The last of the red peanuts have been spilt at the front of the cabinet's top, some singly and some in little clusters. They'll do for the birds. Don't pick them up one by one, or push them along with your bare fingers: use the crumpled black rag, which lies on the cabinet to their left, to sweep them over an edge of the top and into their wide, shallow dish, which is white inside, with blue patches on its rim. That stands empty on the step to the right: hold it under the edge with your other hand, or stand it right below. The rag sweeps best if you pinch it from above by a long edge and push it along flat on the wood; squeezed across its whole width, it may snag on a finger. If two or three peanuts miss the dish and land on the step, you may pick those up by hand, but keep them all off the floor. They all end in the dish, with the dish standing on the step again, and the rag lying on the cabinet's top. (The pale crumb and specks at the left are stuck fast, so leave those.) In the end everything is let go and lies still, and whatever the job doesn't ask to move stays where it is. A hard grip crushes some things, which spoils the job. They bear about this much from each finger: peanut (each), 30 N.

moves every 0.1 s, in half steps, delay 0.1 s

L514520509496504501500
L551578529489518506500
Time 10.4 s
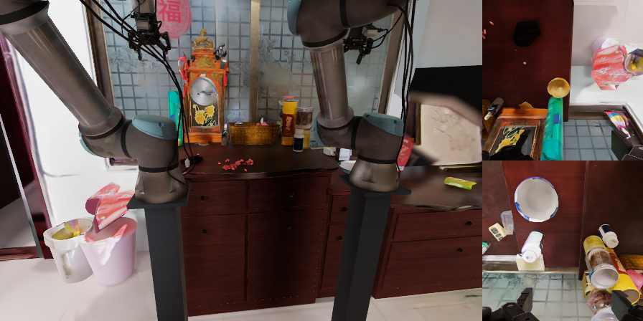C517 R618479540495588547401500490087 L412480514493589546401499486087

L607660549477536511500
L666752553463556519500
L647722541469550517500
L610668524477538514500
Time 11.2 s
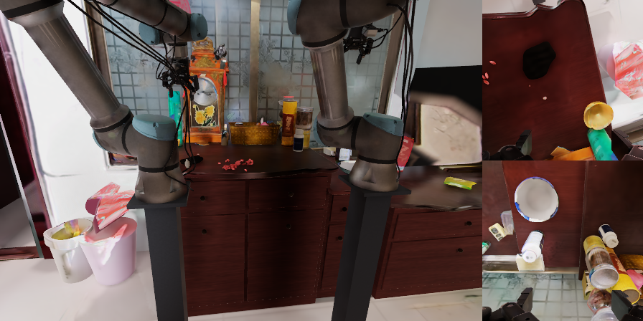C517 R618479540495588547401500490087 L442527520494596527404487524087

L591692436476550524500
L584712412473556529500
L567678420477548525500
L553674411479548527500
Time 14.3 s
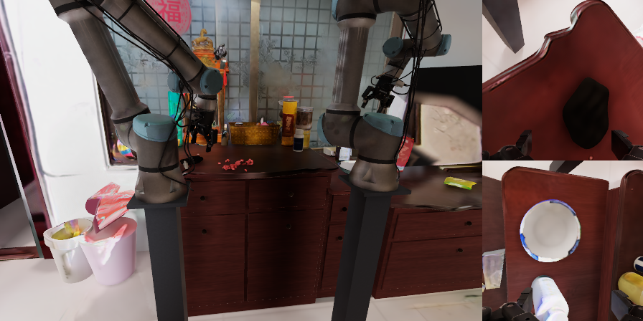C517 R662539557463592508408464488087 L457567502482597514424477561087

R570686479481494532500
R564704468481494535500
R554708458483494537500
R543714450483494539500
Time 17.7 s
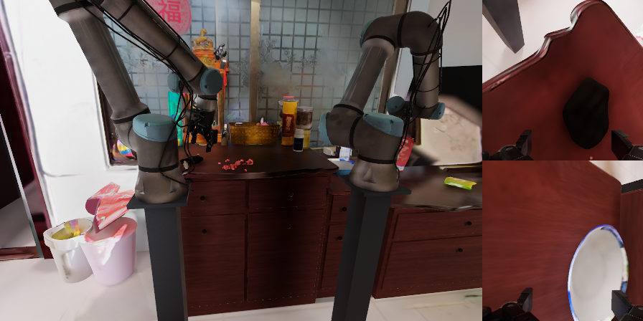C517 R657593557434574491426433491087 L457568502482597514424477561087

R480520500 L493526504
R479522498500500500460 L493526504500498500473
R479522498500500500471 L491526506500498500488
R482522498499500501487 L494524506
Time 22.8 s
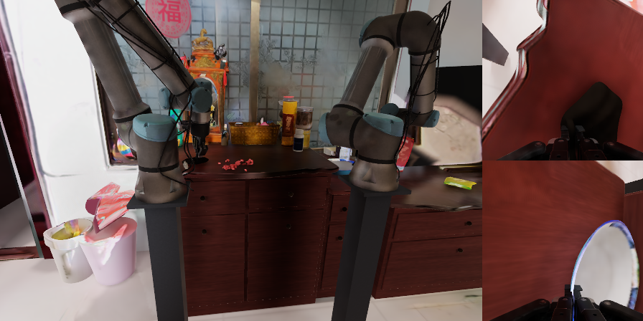C517 R647600549433574492427433490003 L456578497491597521460477589009

R491496453 L502502470497568500491
R491496453 L500502472496568499490
R491496453 L499502473494568500491
R491496453 L499500473494568500491
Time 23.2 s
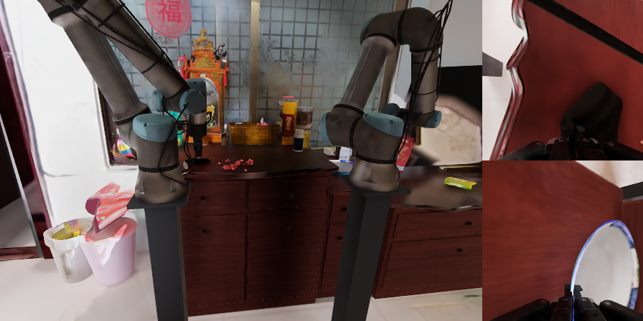C517 R645600544433574492427433490003 L456578494497598521487479597009

R491498453 L496500476496568501491
R491498456 L497500477497568500491
R491500456 L497502480497570500491
R491504456 L497502480499570499491
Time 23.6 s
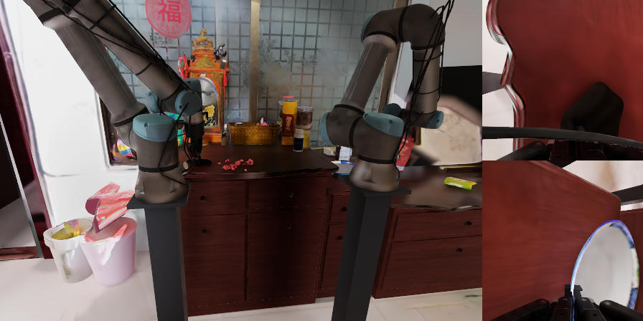C517 R644600538433574492427433490003 L456578491503598519515481597009

R492504460 L497502483500570500491
R493506465 L496502484500570500491
R495506472 L497500486500570500491
R496508476 L497500489500570500491
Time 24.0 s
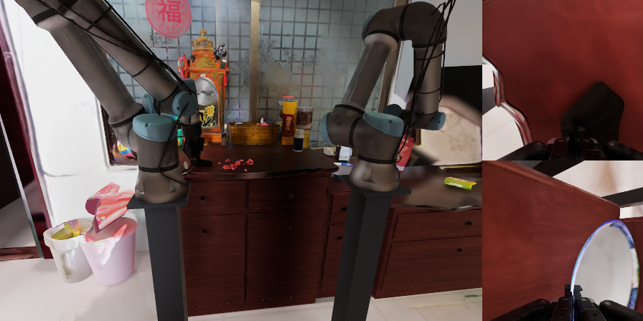C517 R643601533433574492427433490003 L456578489509598517546481587009

R499506484499500499532 L499500490500570500491
R500504489499500499532 L499502490500570500491
R510492496499500499532 L500502492500568500491
R518482499499500499532 L501500496500568500491
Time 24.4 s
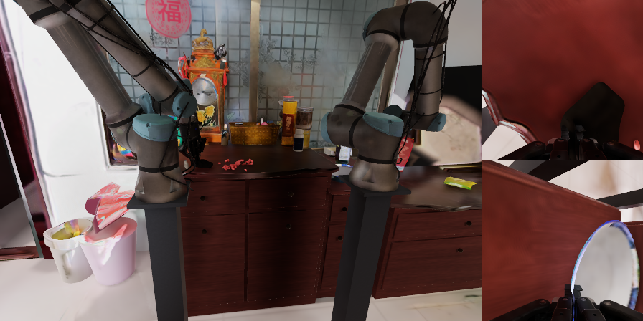C517 R642602531433574492427433491008 L456578488513598514567481572009

R517482500500500500527 L503500497500550500491
R524474502500500500510 L501500499500550500491
R525470503 L503500500501552499491
R527470505 L504498501501558499491
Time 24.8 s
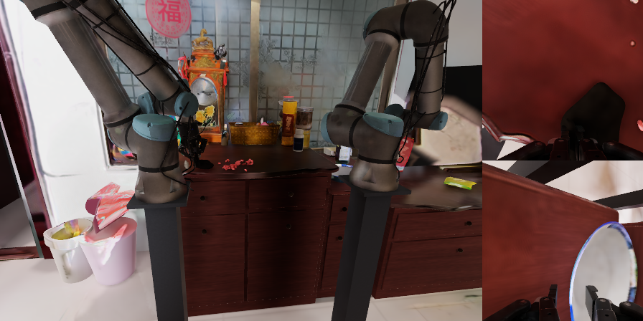C517 R644600531433574492427432491035 L456578488516598510582481555009

R525472503 L506498500501562499491
R527470505 L507498501501566499491
R528466503 L508500503500566497491
R528462503 L508504503500568497491
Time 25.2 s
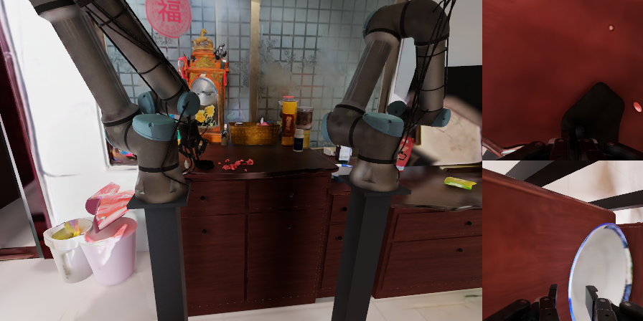C517 R647597532433574492427432491035 L457578488519598506593480531009

R528458503 L510510504500568497491
R528460503 L510508504500560497491
R525464503 L510506504500552497491
R524462502 L510504504500546497491
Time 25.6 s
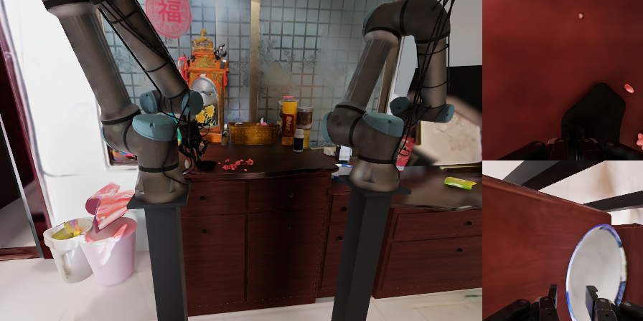C517 R650592532433574492427432491035 L458579488521598501598479505009

R524460502500502500500 L510502504500542497491
R524456502500504500512 L507502501500530497491
R524454502500504500512 L504500501500520497491
R524454502500506500512 L503500500500512500491
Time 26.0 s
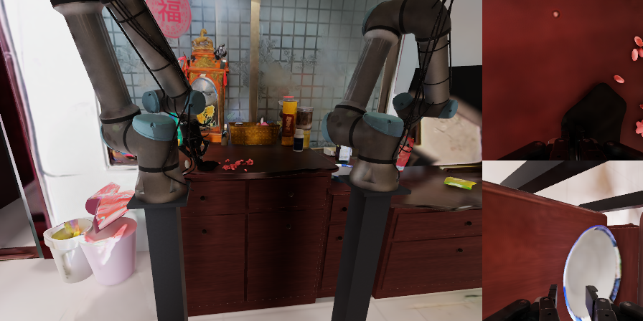C517 R653588532433573492427432491036 L459579489522598498597478490009

R523452503500506500512 L500500500500506500491
R524452504501506501507
R524452504
R524452504500504503500
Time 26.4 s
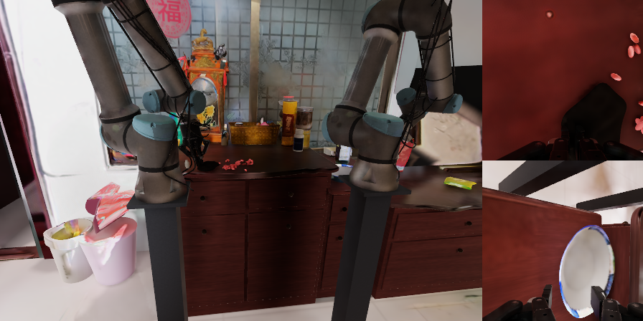C517 R655582533432573494427432493047 L459579489522598497597478487009

R524452502
R524452502499504501510
R524450502500504500510
R524450502500506500510
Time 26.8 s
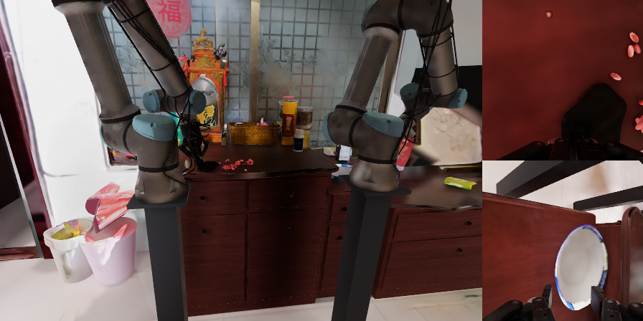C517 R658577533431572495428431494047 L459579489522598497597478487009

R524450502500506500510
R523452503501506501505
R523452503
R523452503500504503500
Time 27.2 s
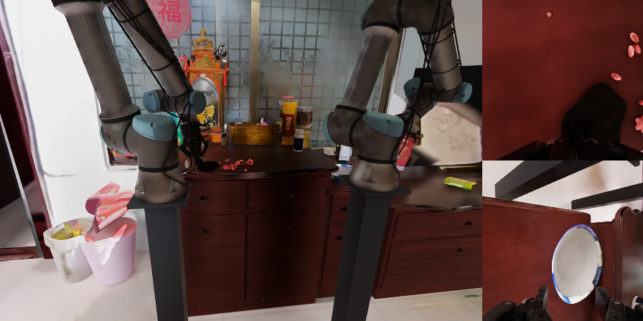C517 R660572533431572496428430496057 L459579489522598497597478487009

R524452502
R524450502500504503509
R524450502499506501510
R524450502500506500510
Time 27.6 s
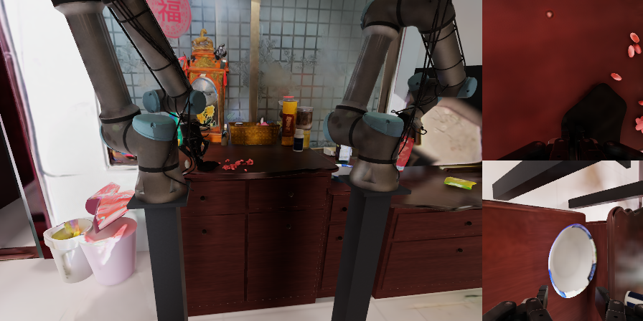C517 R663566533429571497429429497057 L459579489522598497597478487009

R523450503500506500510
R523450503500506500506
R523452503
R523452503500504503500
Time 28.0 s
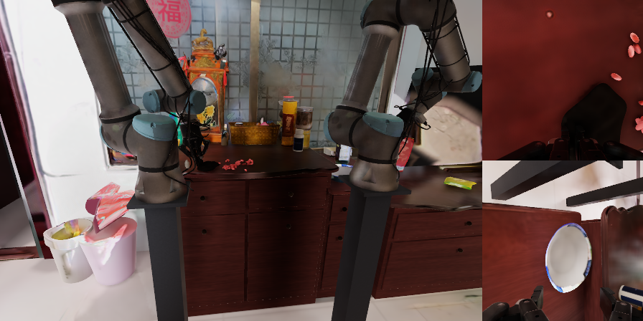C517 R665561533429571499429429499066 L459579489522598497597478487009

R524452502
R524452502500504503510
R524450502501504501510
R524450502501506501510
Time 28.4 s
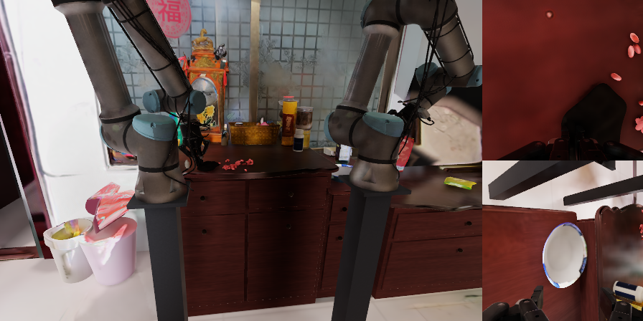C517 R668555534428570500430428500066 L459579489522598497597478487009

R523450503500506500510
R523450503500506500506
R523450503
R523450503499504501500
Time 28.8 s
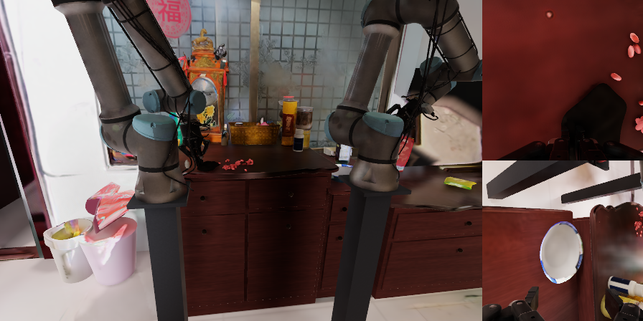C517 R671550534428569502431428501076 L459579489522598497597478487009

R523452500500504503500
R523452500500504503506
R521454502500504503506
R521456502501504501506
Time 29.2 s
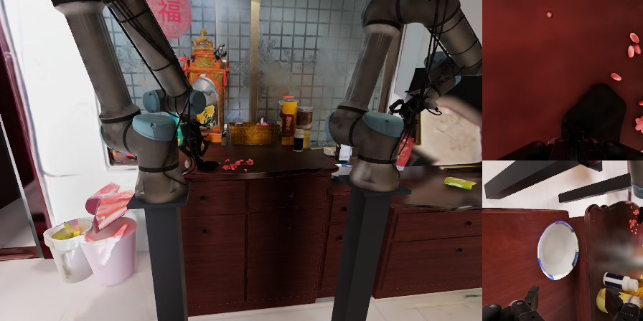C517 R674544534427568503432427503078 L459579489522598497597478487009

R518458502500504500506
R518462502
R516464502500504500500
R513470502
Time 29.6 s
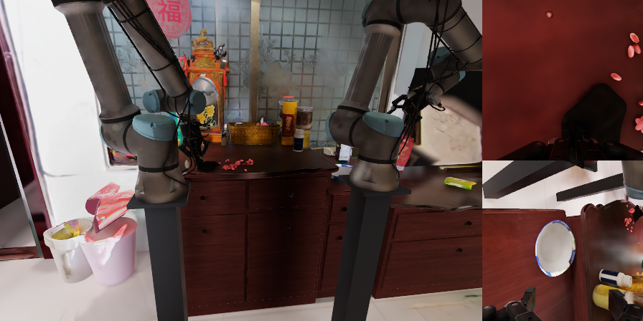C517 R675540534427568504432427503082 L459579489522598497597478487009

R511472500500504500506
R511474500500502500506
R511476500500502500506
R510476502500502500506
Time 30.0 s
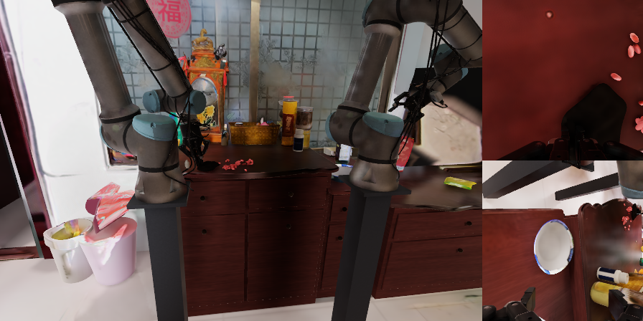C517 R677537534426568505433426504084 L459579489522598497597478487009

R510478502
R508480500
R508482500
R506484500500502500500
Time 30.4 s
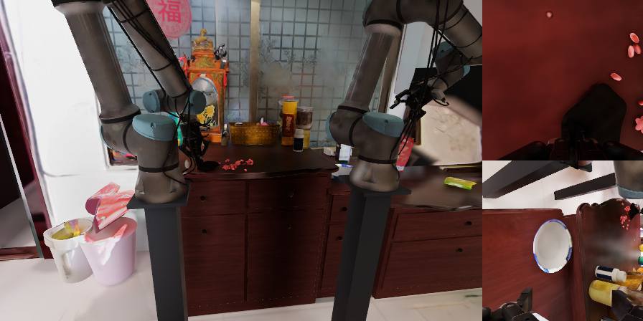C517 R678535535426567505433426504088 L459579489522598497597478487009

R506486500
R506486500
R506486500
R506488500
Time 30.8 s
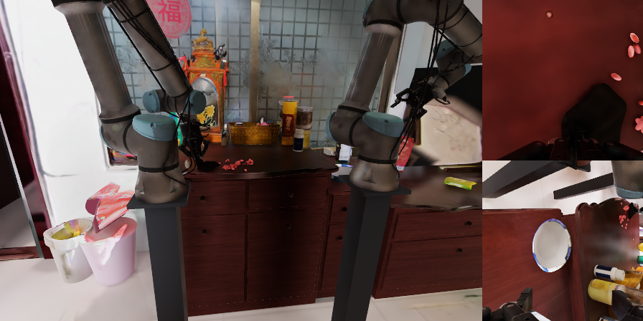C517 R678534535426567506433426505088 L459579489522598497597478487009

R506488500
R506488500
R506488500499502501500
R504490499
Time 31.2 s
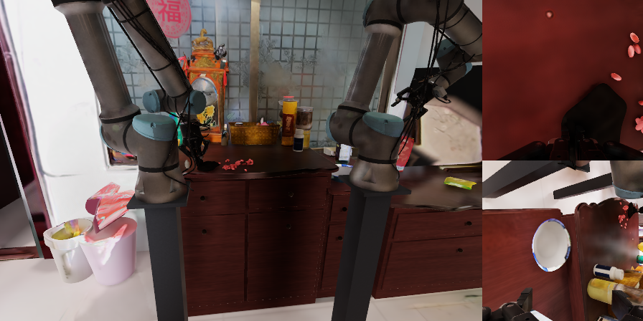C517 R679533535426567506433426505088 L459579489522598497597478487009

R503490500
R503490500
R504490501
R506490500
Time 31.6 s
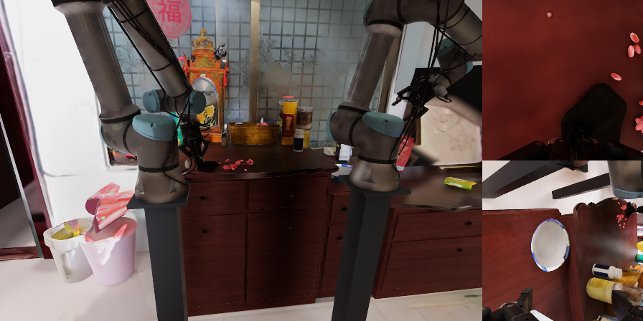C517 R679532535426567506434426506088 L459579489522598497597478487009

R503492500
R503494500
R503496500
R501496499
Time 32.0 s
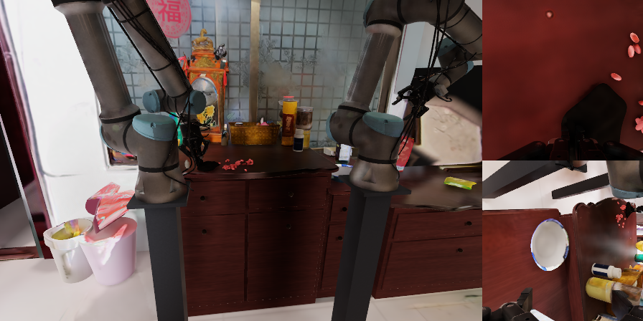C517 R680531535426567506434425506088 L459579489522598497597478487009

hold
L510500493500494500491
L519500485500486500491
L529500478500480500491
L534500472501476499491
L536500471500474497491
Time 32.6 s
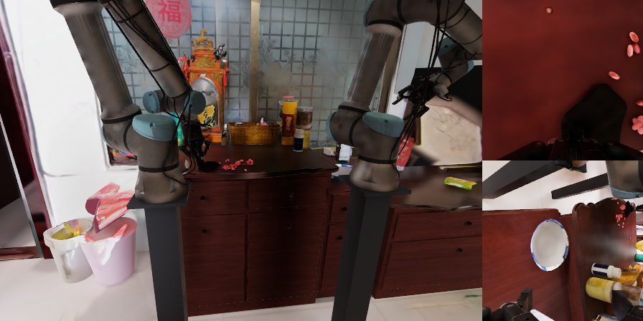C517 R680531535426567506434425506088 L461579487522598498597478493009

L538500471500474497491
L538500471499474499491
L540500472500472500491
L540500472500472500491
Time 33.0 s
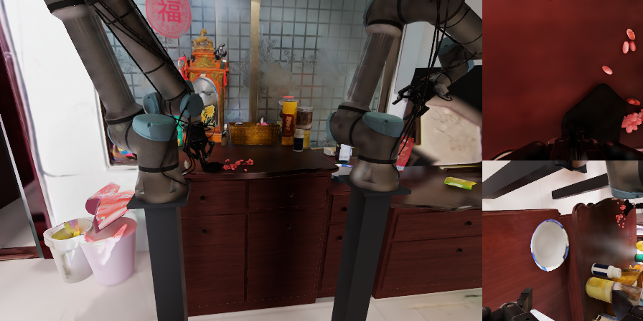C517 R680531535426567506433426506088 L465579483522597501597478504009

L538500474500474500491
L540500475501474501491
L541500476500472503491
L543500478499472504491
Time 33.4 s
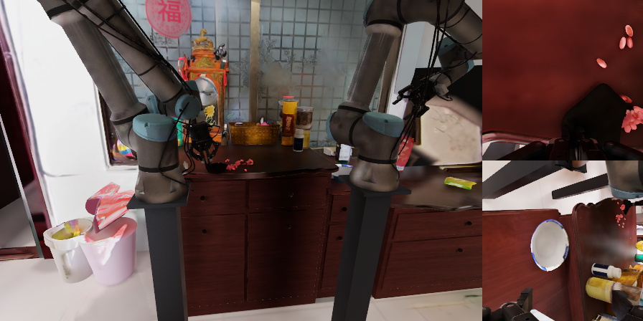C517 R680531535426567506433426506088 L471579480522598504596478517009

L543500478499472507491
L540500481499474507491
L541500482499474504491
L543500483500474503491
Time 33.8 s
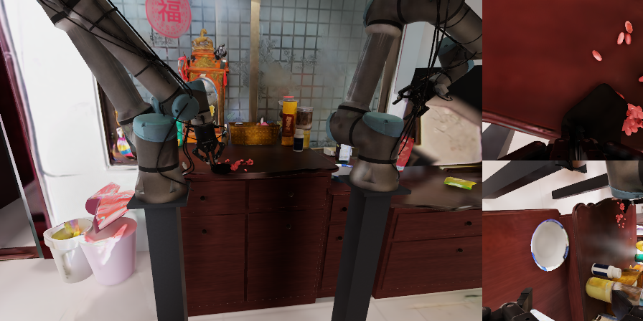C517 R680531535426567506433426506088 L475579477519598505594481526009

L545498483500474500491
L547498485500472500491
L545500486500474500491
L545500489501474499491
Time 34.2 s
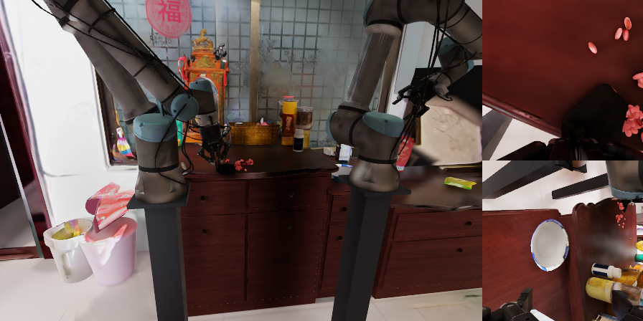C517 R680531535426567506433426506088 L480579476518598507591481537009

L547500491503474497491
L551498492503474494491
L552498493503474494491
L552498493503474494491
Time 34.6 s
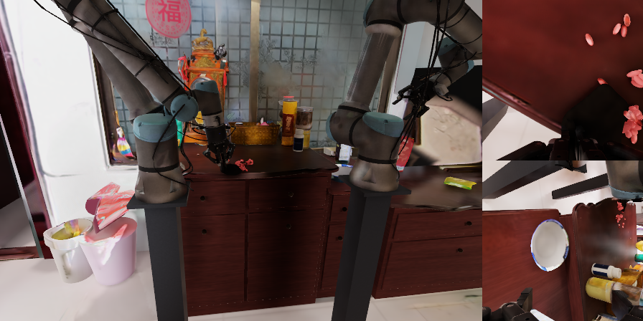C517 R680531535426567506433426506088 L486579474518598510586480546009

L542498495501480496491
L542498498501480496491
L544498502501480499491
L547498505501480499491
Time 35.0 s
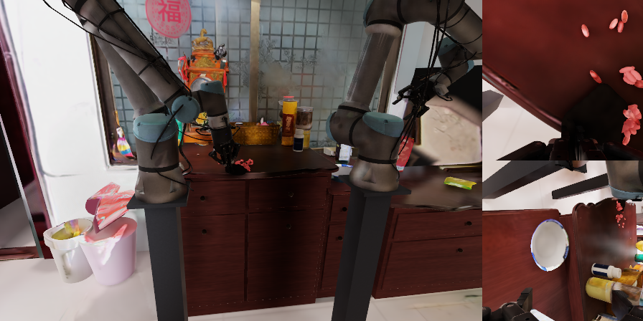C517 R680531535426567506433426506088 L491579474518598512581478554009

L549498505501480499491
L551498506501478499491
L552498505500478500491
L544498505500482500491
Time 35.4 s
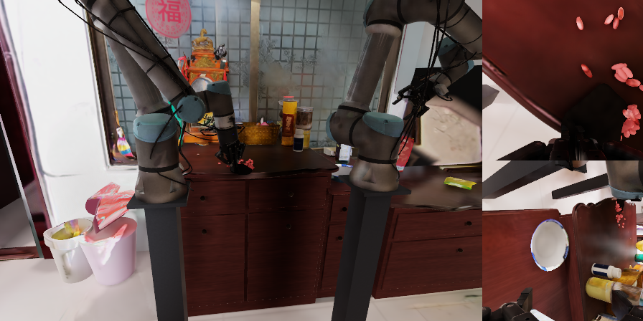C517 R680531535426567506433426506088 L496579474517597514576478561009

L544498508500482500491
L544498510500482500491
L545500512500482500491
L548500515501482499491
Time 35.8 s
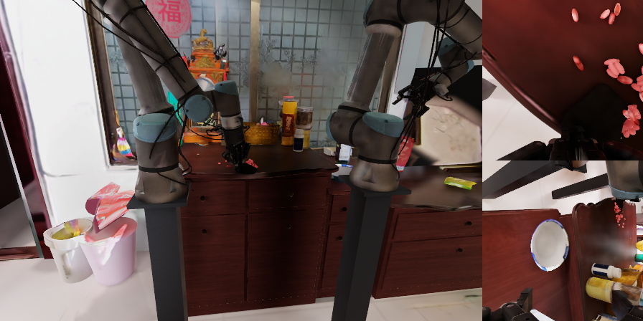C517 R680531535426567506433426506088 L501579475516598515571478567009

L549500516501482499491
L549498516501480499491
L549498516500480500491
L548498517499480499491
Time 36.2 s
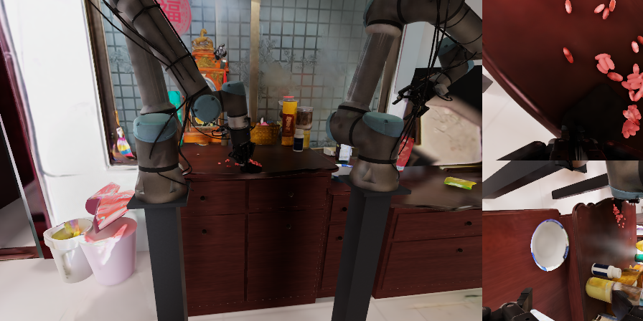C517 R680531535426567506433426506088 L507579477515597517565478572009

L546498522499482499491
L545500523500482500491
L544500527500482500491
L544500527500482500491
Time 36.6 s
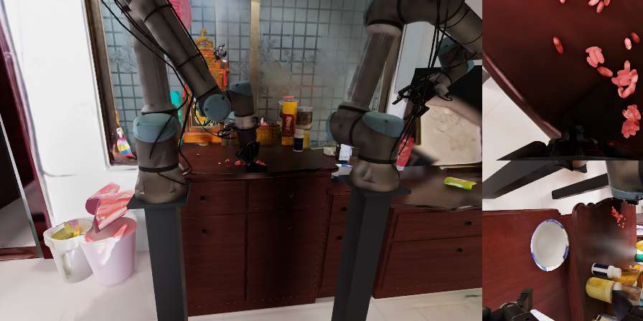C517 R680531535426567506433426506088 L512579480513598518560478577009

L544500527500482500491
L539500526500484500491
L538500527500486500491
L538498530500486500491
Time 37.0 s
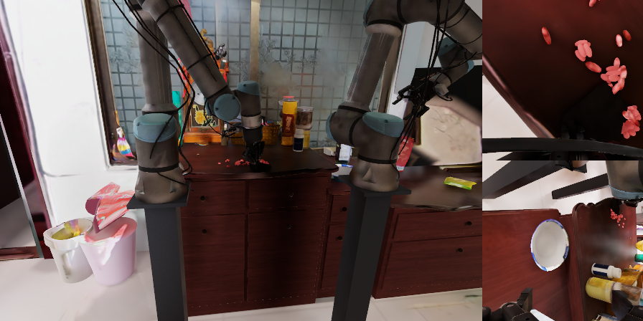C517 R680531535426567506433426506088 L517579483512598519554478581009

L538498533500488500491
L536498534500488500491
L536500537501488499491
L536500537501488499491
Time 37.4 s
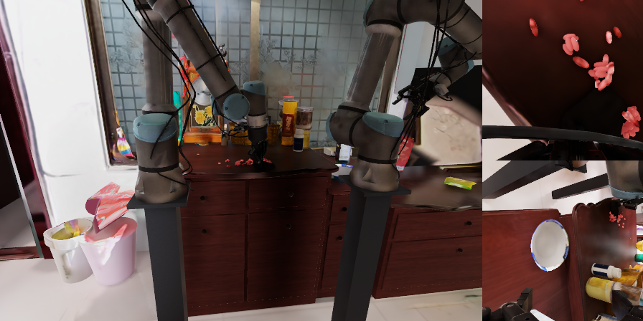C517 R680531535426567506433426506088 L521579486511598519550478584009

L536500537501488499491
L529500530500490500491
L513498513500496500491
L496498496500500500491
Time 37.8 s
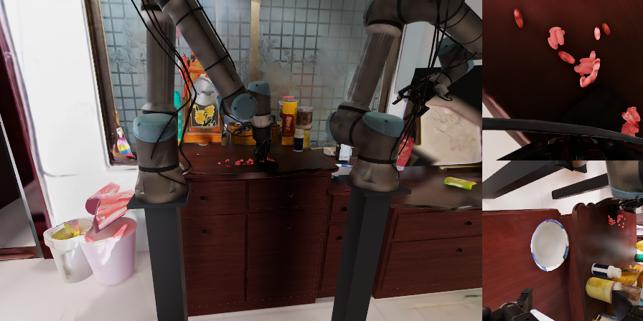C517 R680531535426567506433426506088 L525579490511597520546477586009

L483496483500506500491
L475496474500508500491
L469494469500510500491
L468494467500512500491
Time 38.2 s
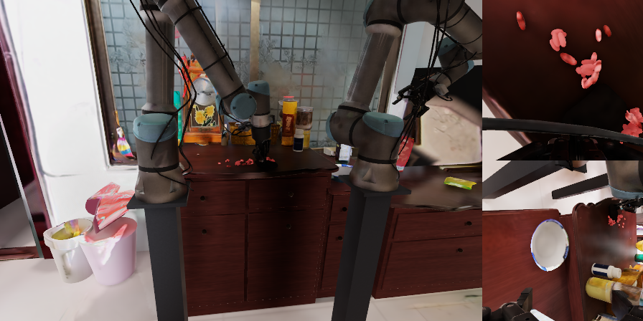C517 R680531535426567506433426506088 L523579488511597520548478585009

L468494464500512500491
L471496467500512500491
L468498470500512500491
L465498470500514500491
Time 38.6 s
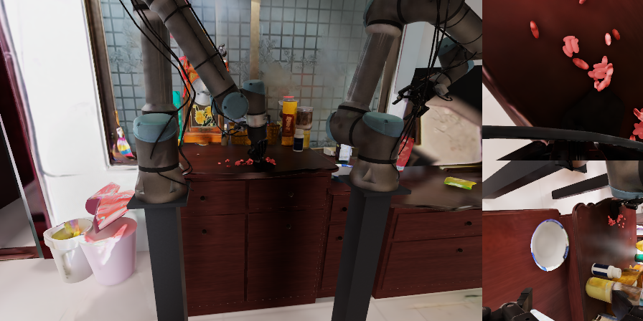C517 R680531535426567506433426506088 L519578484512597519552477582009

L462498473500516500491
L461498471500518500491
L459500473500518500491
L459500473500518500491
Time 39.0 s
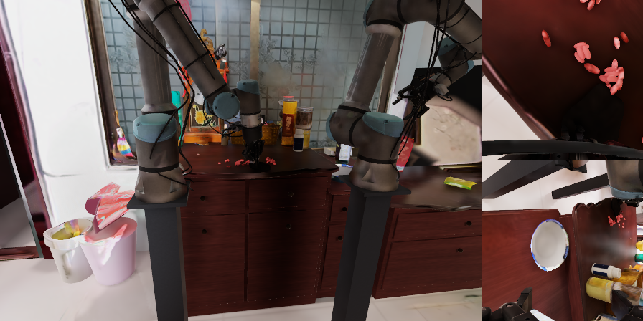C517 R680531535426567506433426506088 L514578481513597518557478579009

L465500476499516499491
L462500478499516499491
L461500480499518499491
L459500481500518500491
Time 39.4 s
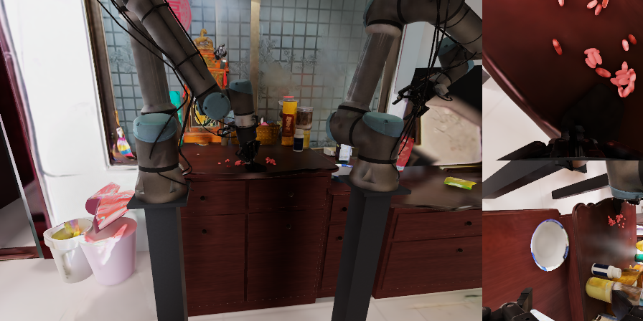C517 R680531535426567506433426506088 L509578478514597517563478575009

L458500483500520500491
L455500483500520500491
L455500483500520500491
L456500484500520500491
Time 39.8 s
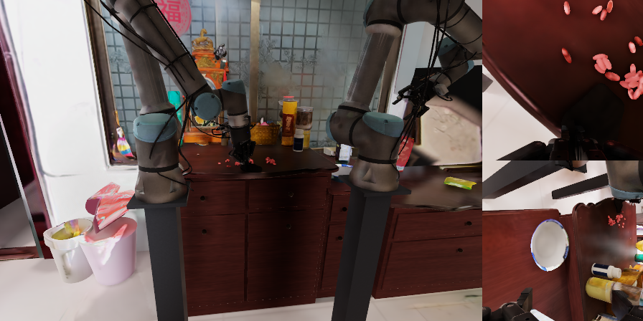C517 R680531535426567506433426506088 L504578476516597516568478569009

L456500487500520500491
L455500488500522500491
L452500491500522500491
L451500492500522500491
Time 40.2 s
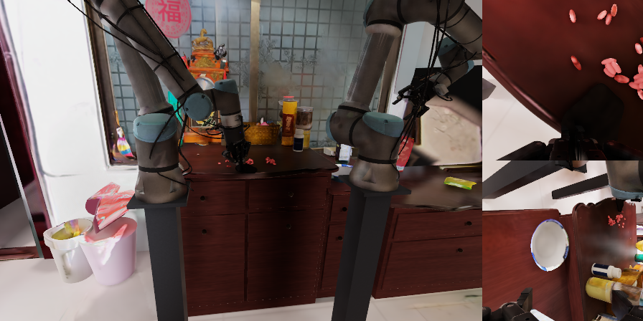C517 R680531535426567506433426506088 L499578475517597515574478563009

L451500495500522500491
L451500495500522500491
L462500495500518500491
L462502498499518501491
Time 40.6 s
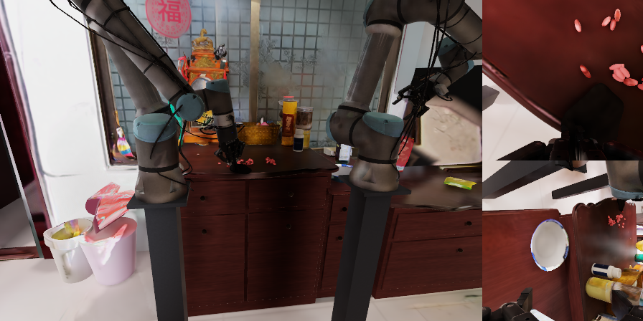C517 R680531535426567506433426506088 L493578474518597513580478556009

L460502500499520501491
L458502502497522503491
L453500504497524506491
L452500505497524506491
